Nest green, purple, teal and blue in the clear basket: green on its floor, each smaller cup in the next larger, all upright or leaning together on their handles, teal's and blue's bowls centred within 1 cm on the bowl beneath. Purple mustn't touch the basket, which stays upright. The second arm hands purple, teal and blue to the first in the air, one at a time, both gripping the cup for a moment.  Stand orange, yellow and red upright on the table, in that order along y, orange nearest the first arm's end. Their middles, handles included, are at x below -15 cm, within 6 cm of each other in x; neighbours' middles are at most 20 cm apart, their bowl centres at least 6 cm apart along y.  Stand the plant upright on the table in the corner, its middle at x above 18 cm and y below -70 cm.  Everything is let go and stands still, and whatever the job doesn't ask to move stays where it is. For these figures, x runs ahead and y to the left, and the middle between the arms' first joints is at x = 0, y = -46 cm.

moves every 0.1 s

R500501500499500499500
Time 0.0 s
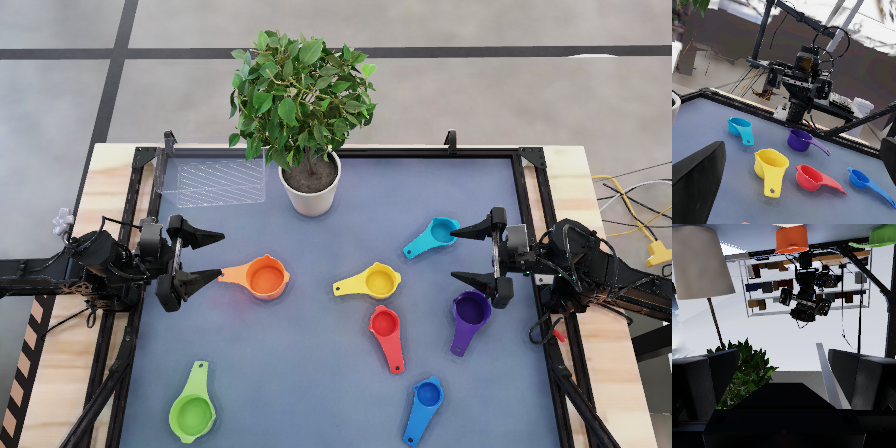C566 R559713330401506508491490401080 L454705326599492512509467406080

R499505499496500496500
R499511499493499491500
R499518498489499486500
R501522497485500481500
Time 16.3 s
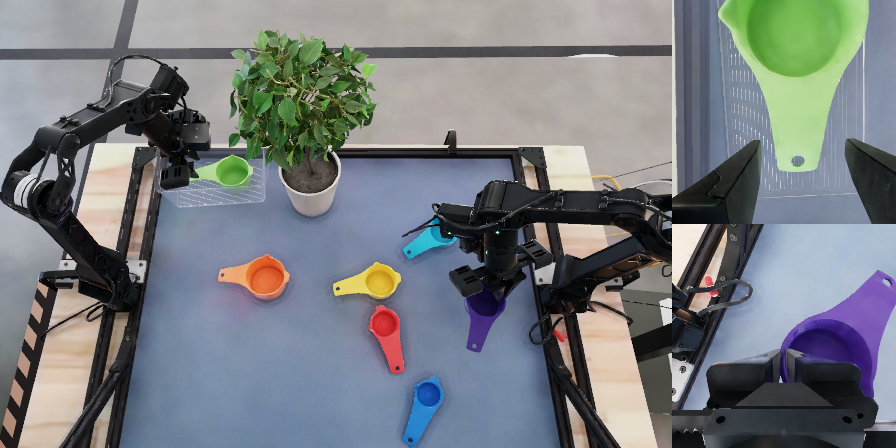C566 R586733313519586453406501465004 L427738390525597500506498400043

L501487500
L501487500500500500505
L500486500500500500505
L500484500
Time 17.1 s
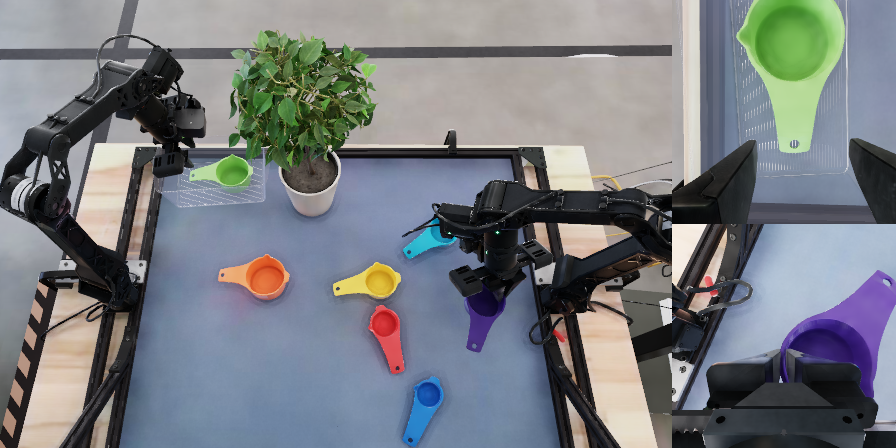C566 R586733313519586453406501465004 L427727391525597500506498400047

L500495500
hold
hold
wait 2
L502497495
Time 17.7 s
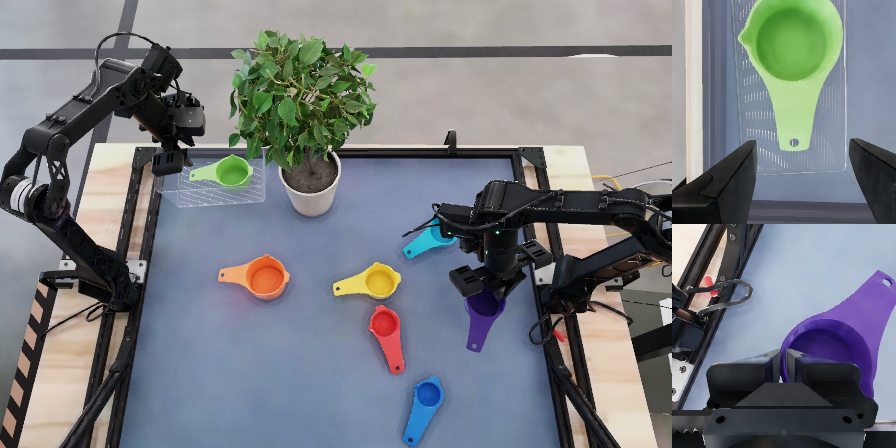C566 R586733313519586453406501465004 L428726390525597500506498400047

L505492481
L508487462499499502500
L509483445498498502500
L505482433498497503500
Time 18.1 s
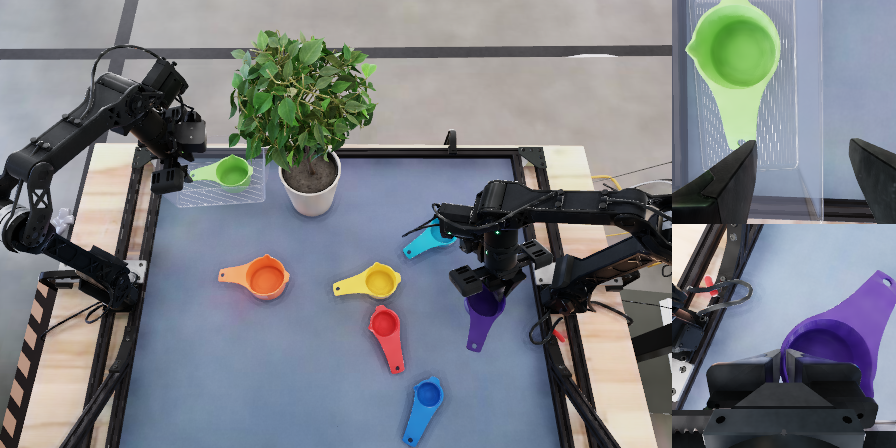C566 R586733313519586453406501465004 L430720374523597500507498400047

L497485428498497502500
L489490428499497502500
L482497433499496502500
L478502442499497502500
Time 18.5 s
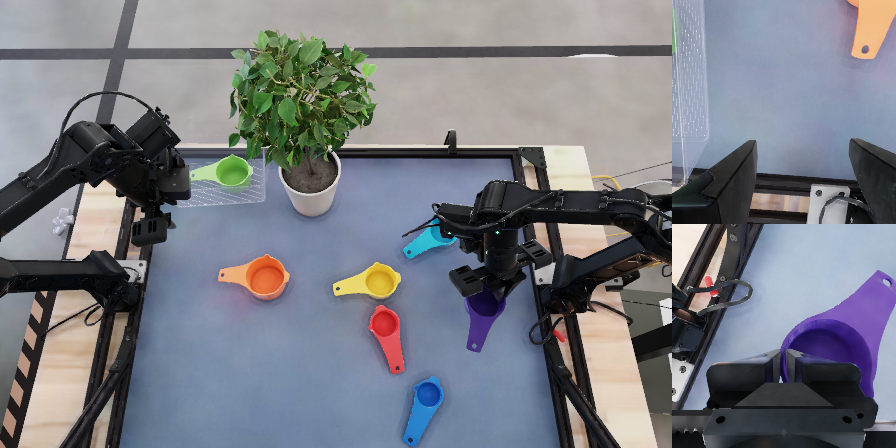C566 R586733313519586453406501465004 L426716347520598500512497401047

L477505454500497501500
L480506467
L487505481500499500500
L494502493
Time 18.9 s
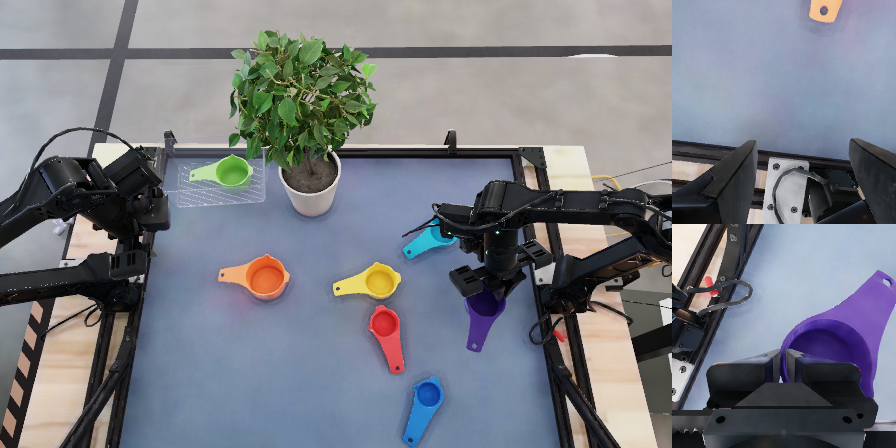C566 R586733313519586453406501465004 L419717335519598501515498401047

L498501499
hold
hold
hold
L503499500
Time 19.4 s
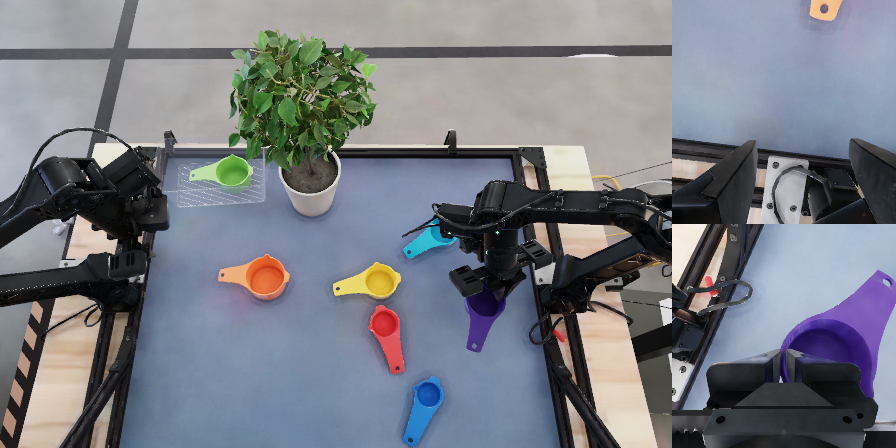C566 R586733313519586453406501465004 L419717335519598501515498401047

L511495504
L522490508500499500500
L534487510501498500500
L546486509501497500500
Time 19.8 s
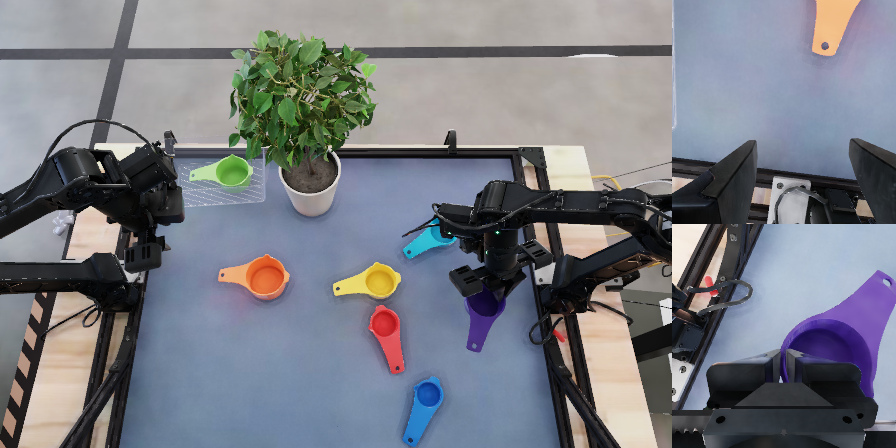C566 R586733313519586453406501465004 L429713338520598502516499401047

L558487505501497499500
L567490499501497498500
L573493490501497497500
L576498481500497497500
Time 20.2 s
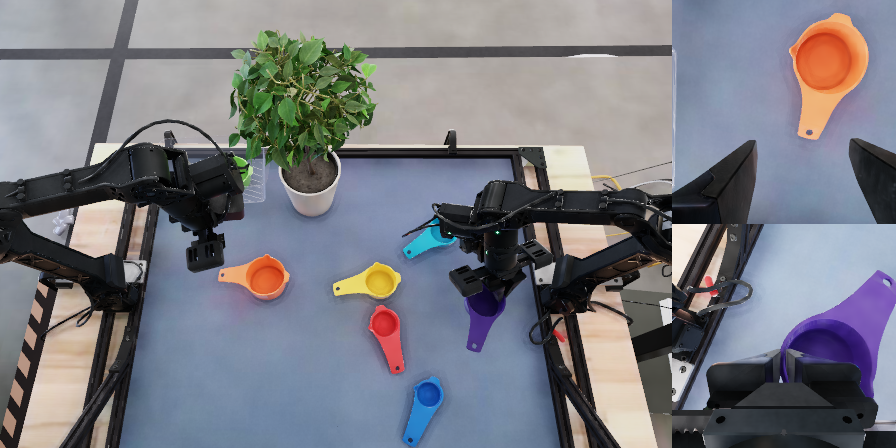C566 R586733313519586453406501465004 L456711336521598504520500402047

L575504472500497497500
L570509466500497497500
L561512462500497497500
L549512463499498497500
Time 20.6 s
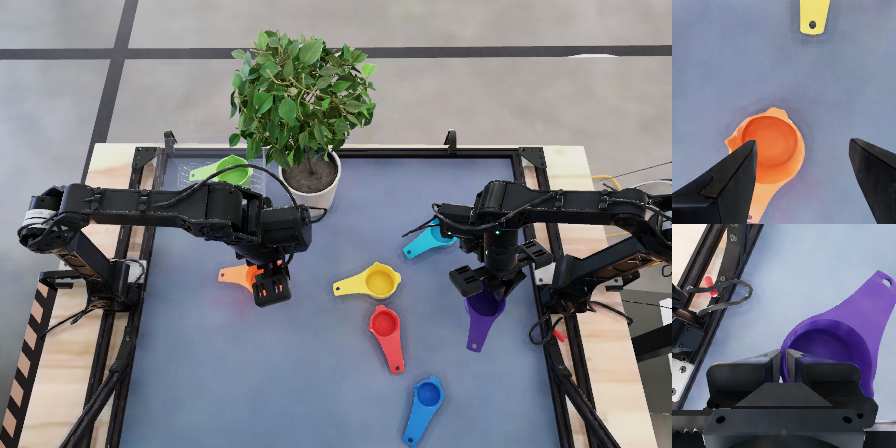C566 R586733313519586453406501465004 L482715322524597506523500403047

L536510470499498498500
L521507481
L509502492
L502501499
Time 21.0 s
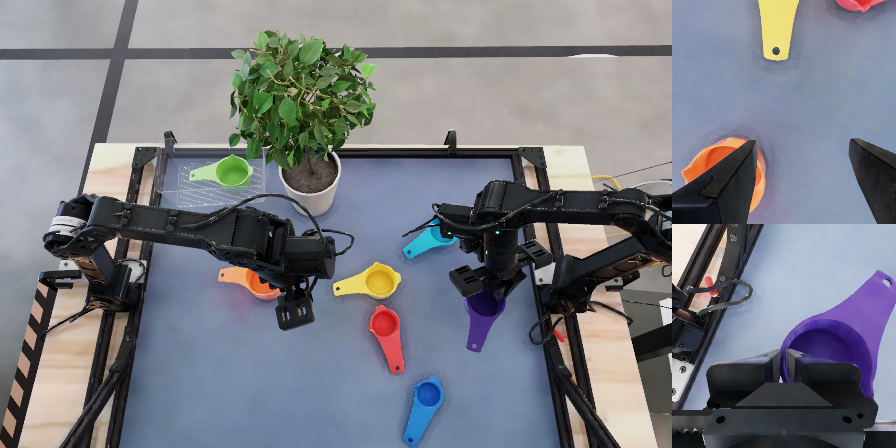C566 R586733313519586453406501465004 L490717315525597505524499403047

hold
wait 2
R498500501501501500498
R491500502501503500498
R481499504502507500498
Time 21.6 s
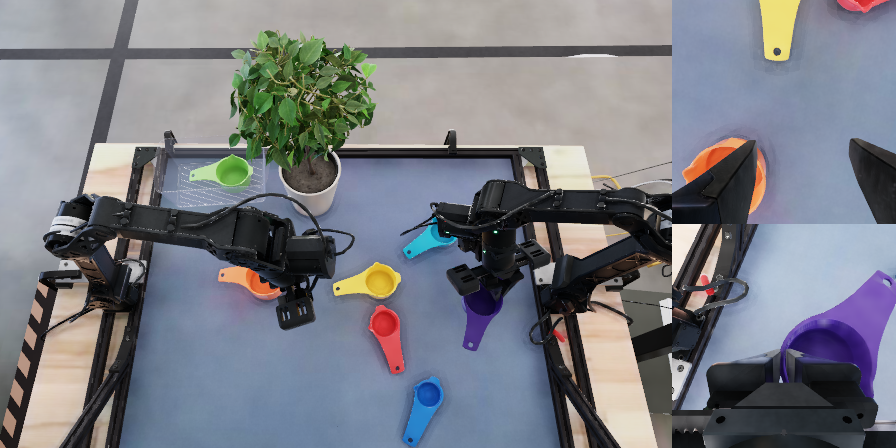C566 R583733314517587453405501467004 L490717316525597506524499403047

R472498505503511501498
R463497505504514501498
R456497506504517501498
R450497506503519501498
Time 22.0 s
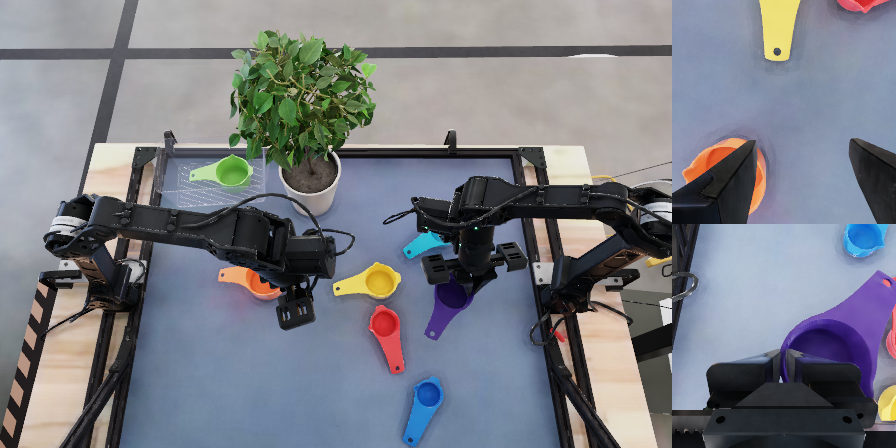C566 R568732316507589456401502487004 L490717316525597506524499403047

R446496505502520501498
R444496503501521501498
R442496501500521502498
R443496499499522501498
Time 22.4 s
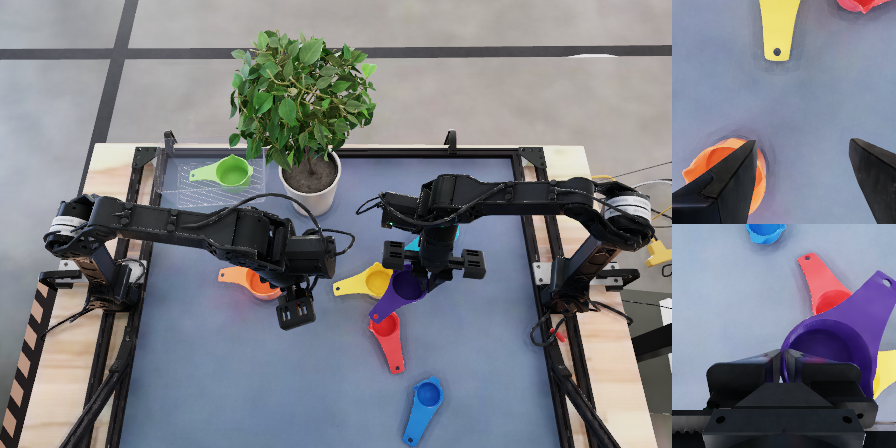C566 R546731317493590457401500516004 L490717316525597506524499403047

R445495498498521502498
R449495497497519502498
R453496496496517502498
R459497495496514501498
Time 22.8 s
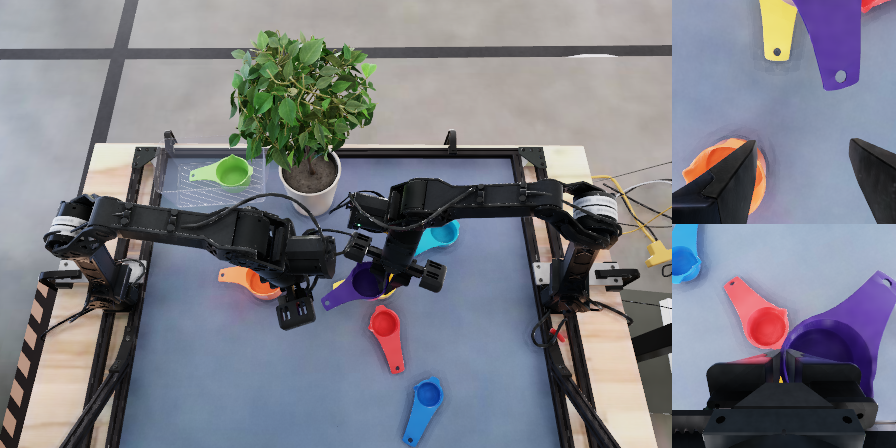C566 R526730316480589458409499541004 L490717316525597506524499403047

R467497495496512501498
R476498496497509501498
R486499498498505500498
R494500499
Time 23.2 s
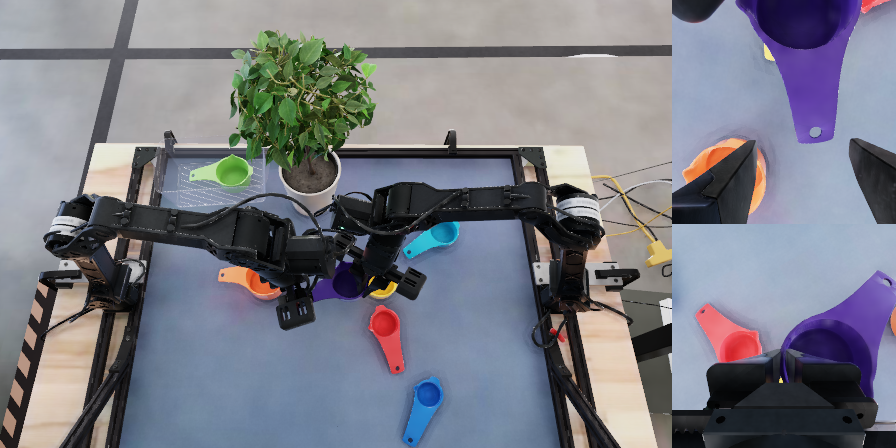C566 R518729314475587458414500551004 L490717316525597506524499403047

hold
hold
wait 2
L502505498501497499500
L506509496501494499500
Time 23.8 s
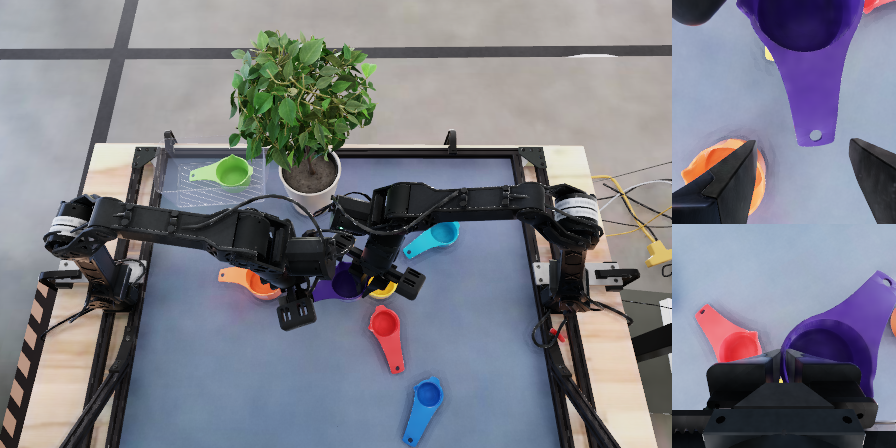C566 R517729314475587458414500551004 L490719315525596507527500404047

L507511495500494499500
L507511496500495499500
L507512497501495499500
L505510498501496500500
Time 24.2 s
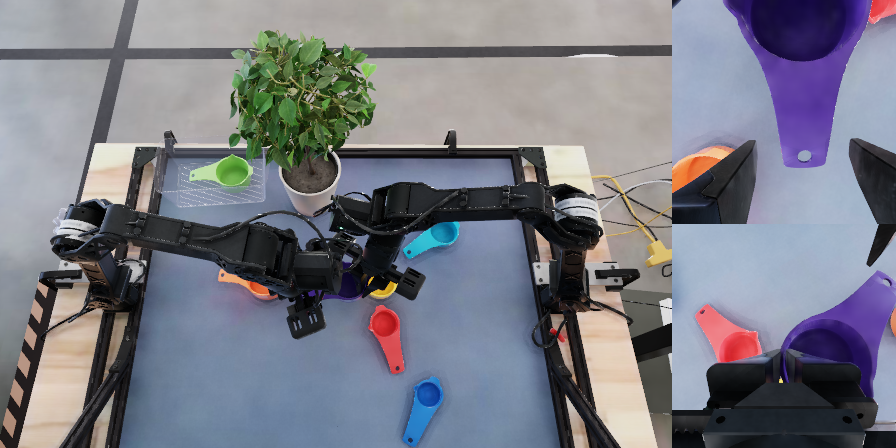C566 R517729314475587458414500551004 L493723314526596510534501406047

L504510500
L503511501
L504512501
L503511501
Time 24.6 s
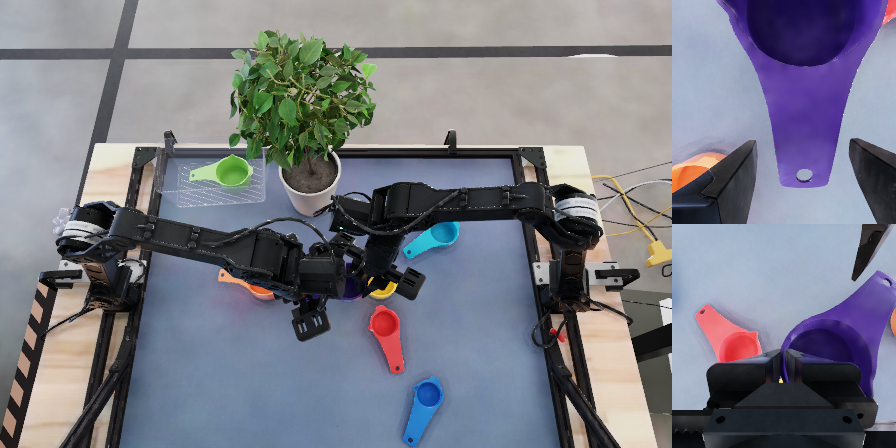C566 R517729314475587457414500551004 L494728314526596510535501406047

L502506501500500499460
L501502500500500499460
L500501500500500500465
L500500501500500500468
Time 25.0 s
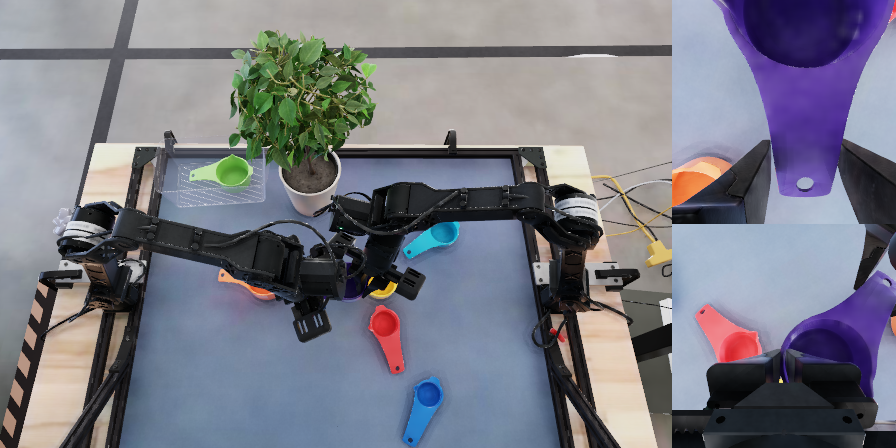C566 R517729314475587457414500551004 L494729314526596510535501406033

L501498500500500500468
L500499500500500500468
hold
hold
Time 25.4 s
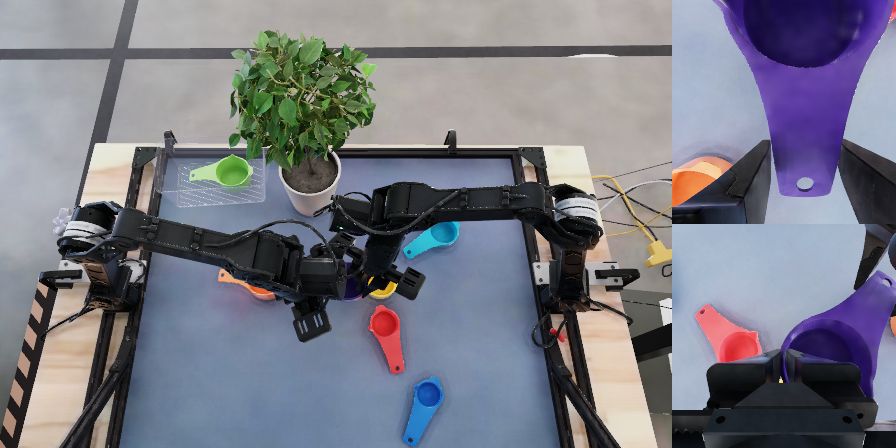C566 R517729314475587457414500551004 L494729314526596510535501406033

R500501501500500500522
R500500501500500500522
R501500500500500500516
hold
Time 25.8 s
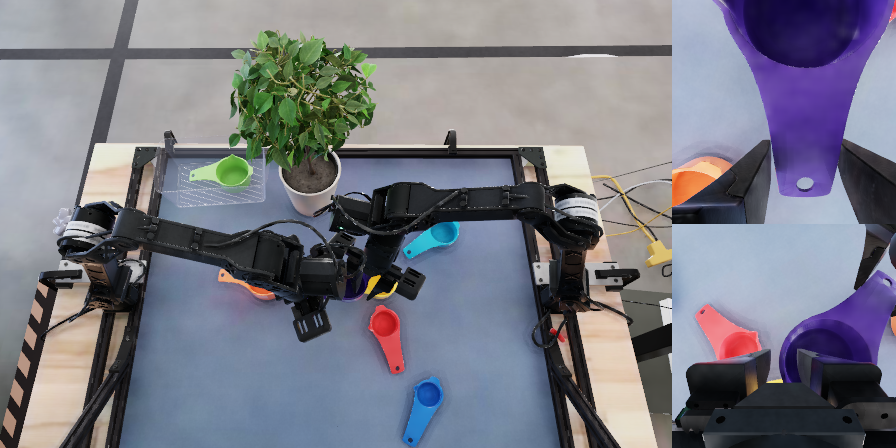C566 R517729314475587457414500551024 L494729314526596510535501406033

hold
hold
hold
R501494503
R503490506
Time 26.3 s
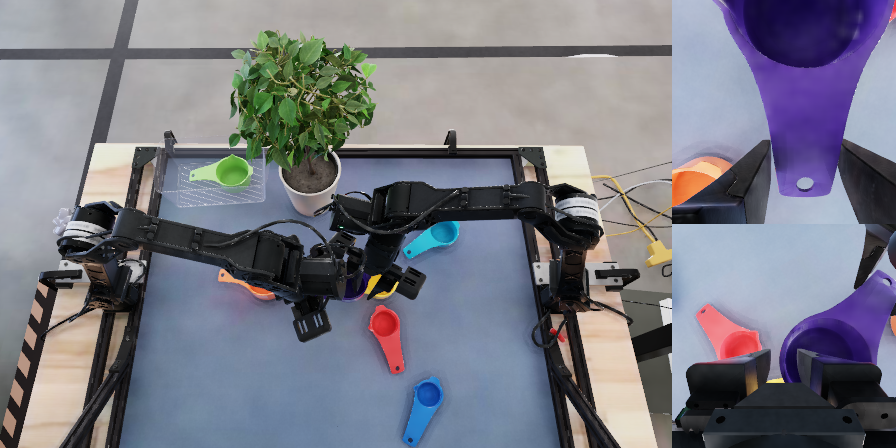C566 R518728315475587457414500551024 L494729314526596510535501406033

R504486506
R504487506
R502492504
R502493504
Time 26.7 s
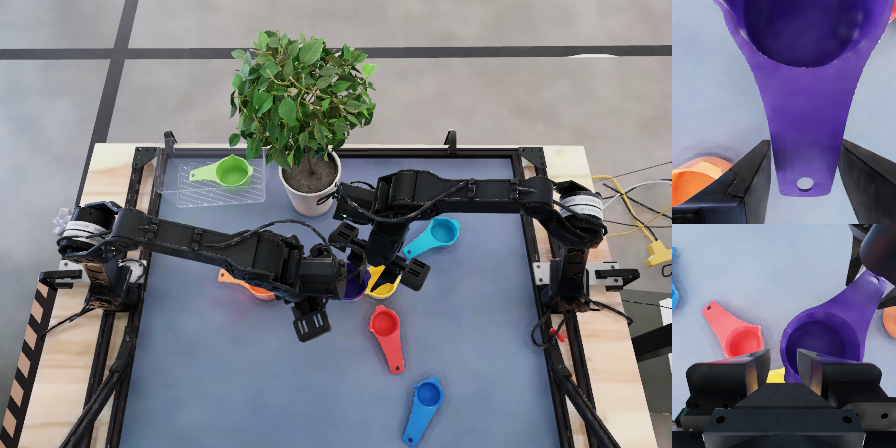C566 R519724317475587457414500551024 L494729314526596510535501406033

R502492504
R503492504
R502492504 L497498499
R502493504 L495496498
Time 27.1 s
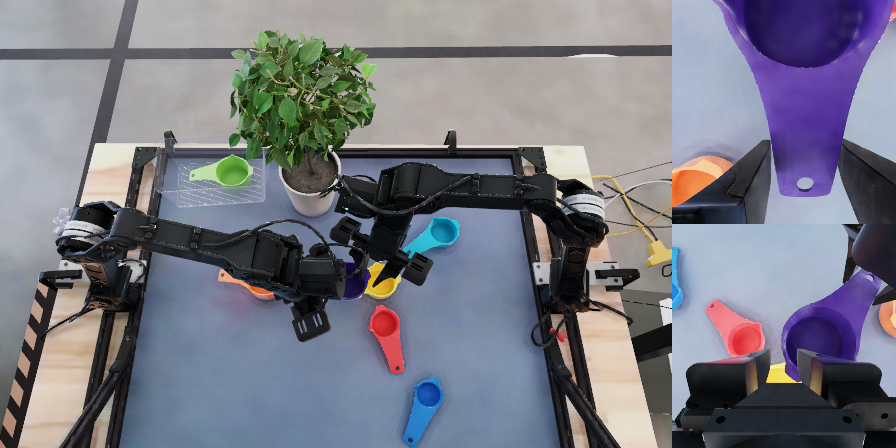C566 R520721319475587457414500551024 L494728314526596510535501406033

R502492503 L494496497
R503494503 L494497497
R502494503 L495497498
R502495502 L495498498
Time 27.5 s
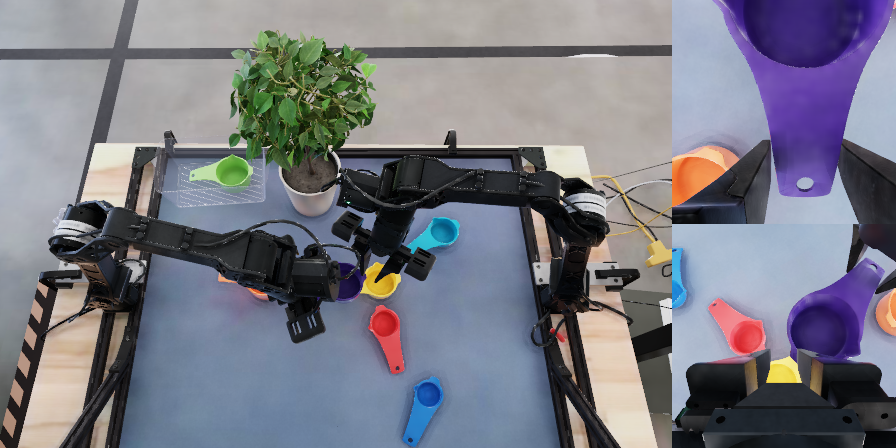C566 R521718320475587457414500551024 L492727313526596510534501406033

R501496501 L496499499
R502493504500500500509 L493497498
R503489506500500500509 L490494497
R504487507500500500505 L488493495
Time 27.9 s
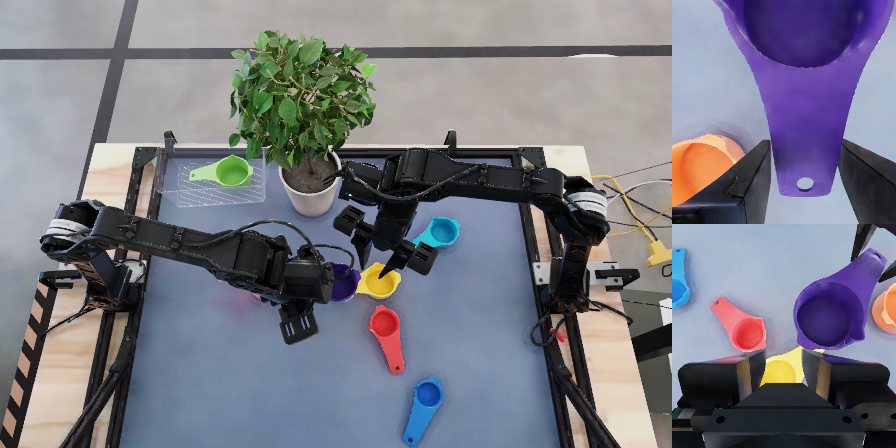C566 R521715322475587457414501551032 L489725312526596510534501406033

R503492503 L493496497
R501496501 L497499499
hold
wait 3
R505501504
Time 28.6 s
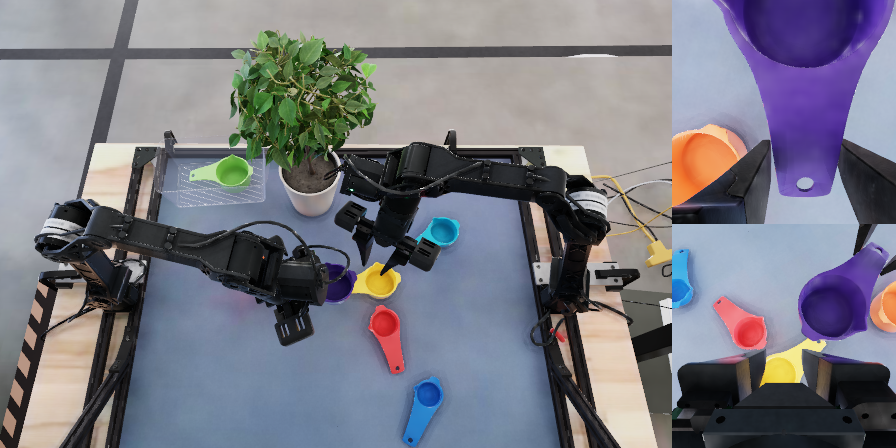C566 R522714322475587457414500551032 L487724311526596510534501406033

R518505516501500499500
R535510528502500499500
R551514535503500499500
R561517534503500499500
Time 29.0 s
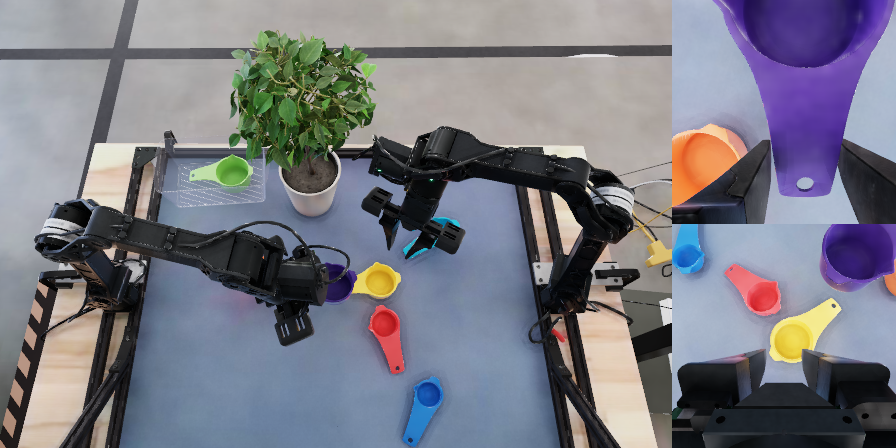C566 R537717333476588459414500551032 L487724311526596510534501406033

R564519528
R559519518501499499500
R548515509
R531510504
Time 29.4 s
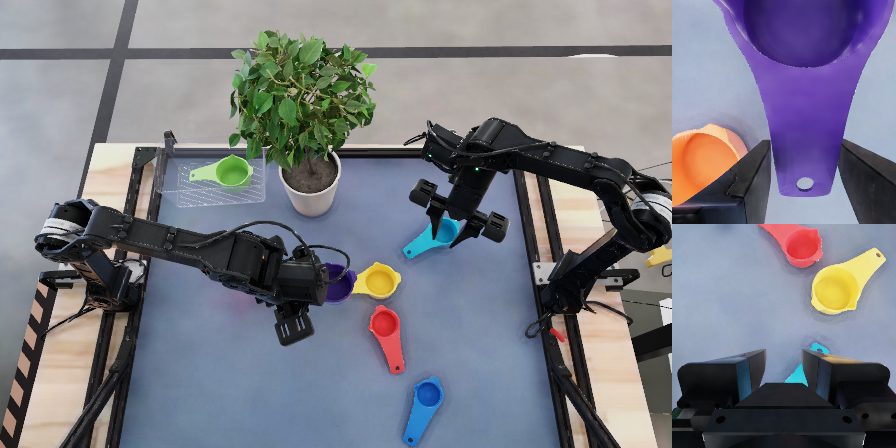C566 R559723340477588459413500549032 L487724311526596510534501406033

R513504501
R503501500
hold
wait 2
R502505505
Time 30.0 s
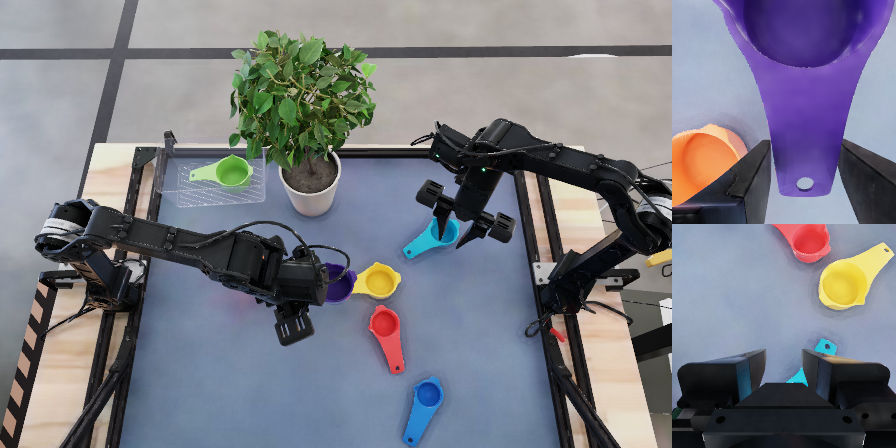C566 R561724340477588459413500549032 L487724311526596511534501406033

R509518516499499500500
R518534526
R525541529498498500500
R526538524498498501500
